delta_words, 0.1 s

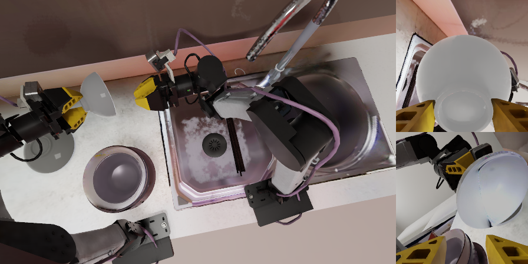R -146 474 200, -94 -10 -32, -31 59 75, 34. L -288 466 181, 67 38 64, 21 -92 33, 47. Camera 699, 0 97 23, 100 0 0

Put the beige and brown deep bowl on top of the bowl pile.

R right 3 up 9 near 5 tipaway 2 ccw 1 tipleft 2 open 1 L right 7 down 1 away 2 tipaway 1 cw 1 tipright 6 close 46
